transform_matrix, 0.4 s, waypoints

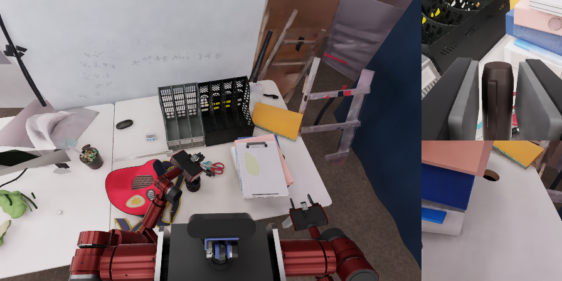R 291 -438 161, 94 0 -35, 11 -95 30, 78. L 504 64 238, 66 -63 -42, -72 -69 -11, 18. Camera -82 33 1311, 54 -2 -84, -3 -100 1
right matrix: 0.334 0.115 0.936 0.291 0.319 -0.948 0.002 -0.438 0.887 0.298 -0.353 0.161; gripper: 0.078
left matrix: 0.220 -0.718 0.660 0.504 -0.369 -0.688 -0.625 0.064 0.903 -0.106 -0.416 0.238; gripper: 0.018

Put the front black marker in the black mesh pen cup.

left matrix: 0.274 -0.645 0.713 0.495 -0.236 -0.764 -0.601 0.085 0.932 -0.004 -0.362 0.234; gripper: 0.006
